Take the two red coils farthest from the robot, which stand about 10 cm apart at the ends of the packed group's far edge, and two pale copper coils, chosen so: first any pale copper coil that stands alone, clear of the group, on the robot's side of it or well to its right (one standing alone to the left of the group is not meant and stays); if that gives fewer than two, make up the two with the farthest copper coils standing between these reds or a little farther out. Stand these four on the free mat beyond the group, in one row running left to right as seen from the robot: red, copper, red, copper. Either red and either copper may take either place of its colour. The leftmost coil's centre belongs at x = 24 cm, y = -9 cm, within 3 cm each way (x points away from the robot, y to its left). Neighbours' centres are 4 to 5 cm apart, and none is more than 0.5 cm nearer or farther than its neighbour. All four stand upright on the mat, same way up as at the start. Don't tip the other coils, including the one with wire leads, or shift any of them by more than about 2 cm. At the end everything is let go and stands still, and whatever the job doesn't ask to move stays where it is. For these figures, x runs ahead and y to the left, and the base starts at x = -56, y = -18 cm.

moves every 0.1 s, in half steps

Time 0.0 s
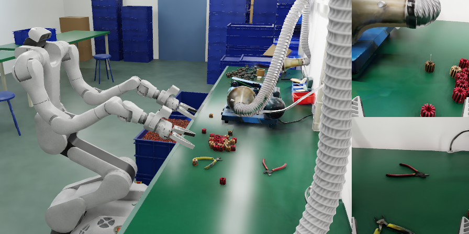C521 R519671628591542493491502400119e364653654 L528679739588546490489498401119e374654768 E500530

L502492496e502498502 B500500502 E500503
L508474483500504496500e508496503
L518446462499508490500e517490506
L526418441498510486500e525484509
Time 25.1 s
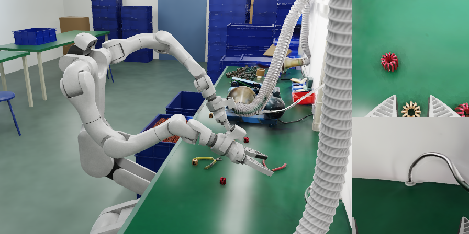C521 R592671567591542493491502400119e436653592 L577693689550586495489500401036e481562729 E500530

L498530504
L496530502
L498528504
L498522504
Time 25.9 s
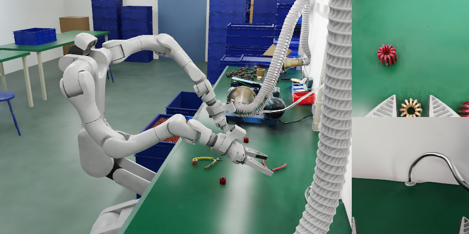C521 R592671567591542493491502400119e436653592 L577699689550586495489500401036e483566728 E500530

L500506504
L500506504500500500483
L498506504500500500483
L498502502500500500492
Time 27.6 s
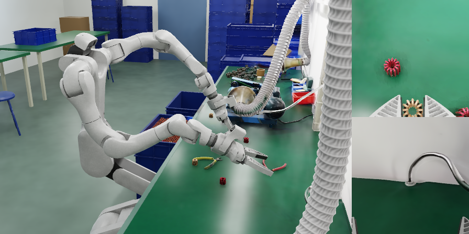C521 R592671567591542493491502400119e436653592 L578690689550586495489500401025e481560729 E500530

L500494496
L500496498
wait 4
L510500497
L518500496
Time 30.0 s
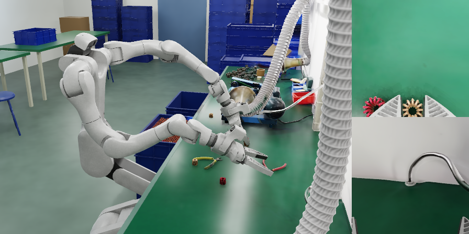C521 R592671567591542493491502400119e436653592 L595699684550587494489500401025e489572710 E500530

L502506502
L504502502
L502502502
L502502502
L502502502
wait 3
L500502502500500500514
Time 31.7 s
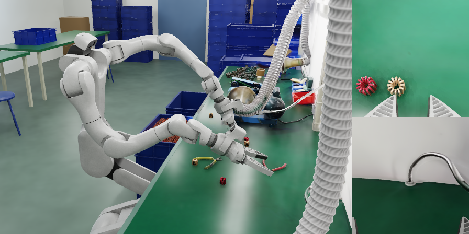C521 R592671567591542493491502400119e436653592 L586692679550586495489501401037e486564717 E500530

L471494473
L477494478
L477494478
L477496476
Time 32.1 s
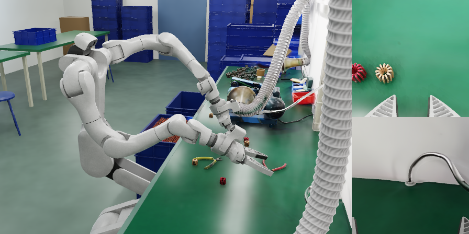C521 R592671567591542493491502400119e436653592 L580693675550586495489501401037e486563719 E500530

L482494480
L484494486
L489494487
L489494487
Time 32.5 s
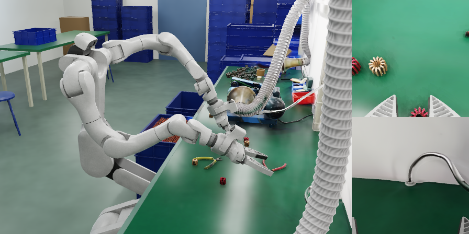C521 R592671567591542493491502400119e436653592 L577693672550586495489501401037e485563720 E500530

L489494487
L489494487
L491494489
L495494492
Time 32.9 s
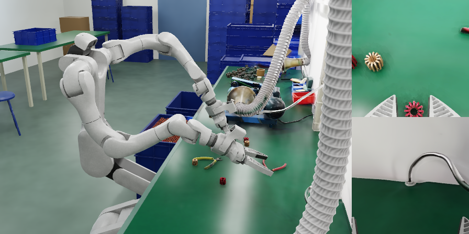C521 R592671567591542493491502400119e436653592 L575693671550586495489500401037e485563720 E500530

L500494496
L502494496
L502494496
L500496498
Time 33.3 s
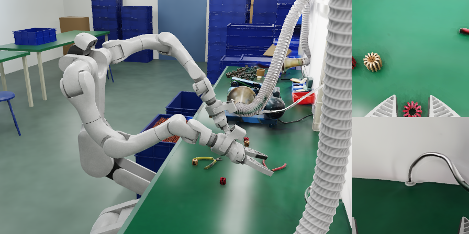C521 R592671567591542493491502400119e436653592 L575692670550586494489500401037e485563720 E500530

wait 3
L500508500
L500516500
L500526502
L500530502
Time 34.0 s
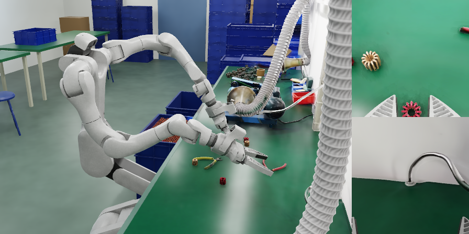C521 R592671567591542493491502400119e436653592 L575694670550586494489499401037e485563720 E500530

L498530502
L498528504
L498522504
L498518504
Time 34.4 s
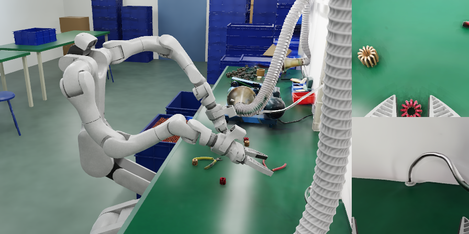C521 R592671567591542493491502400119e436653592 L575698670550586494489499401037e486566719 E500530

L498514504
L498512504
L498508504
L498506504
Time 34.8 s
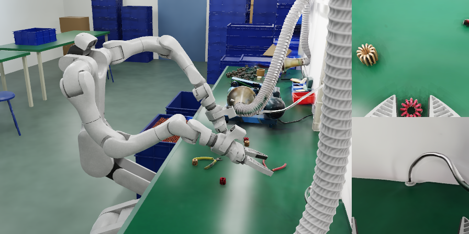C521 R592671567591542493491502400119e436653592 L575699670550586494489499401037e487567719 E500530

L500506504502500500482
L500506504502500500482
L500504502500500500492
L498504502500500500495
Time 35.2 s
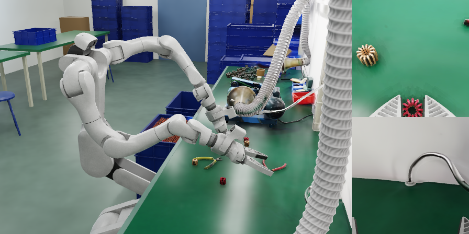C521 R592671567591542493491502400119e436653592 L575699670550586494489500401025e487567719 E500530

L498504502500500500495
L498504502500500500495
L498490502500500500505
L500478504
L504452504
L508432503
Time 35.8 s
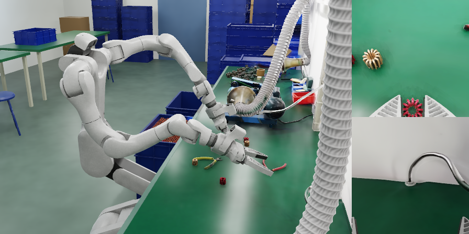C521 R592671567591542493491502400119e436653592 L575696671550586494489500401025e486565720 E500530

L508450499
L504476498
L498494496
L498496496
L498496498
L498496498
L500496496
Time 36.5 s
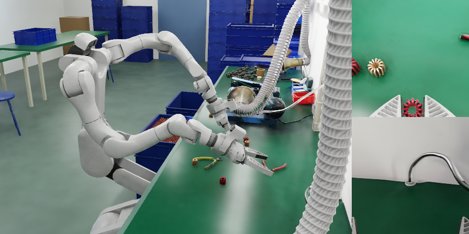C521 R592671567591542493491502400119e436653592 L576690671551586494489500401025e485561721 E500530

hold
hold
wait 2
L510500501
L519500504
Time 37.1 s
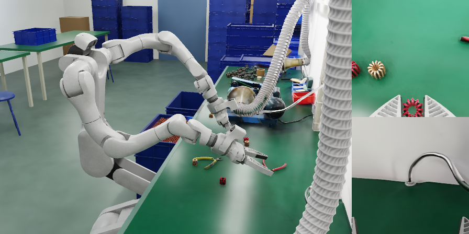C521 R592671567591542493491502400119e436653592 L578689671551586494489500401025e485561720 E500530

L537502504
L553506506
L559512508
L553518506
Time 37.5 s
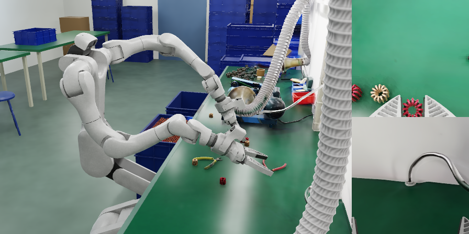C521 R592671567591542493491502400119e436653592 L589689673551586494489499401025e487564714 E500530

L539518506
L523526504
L512532501
L506534501
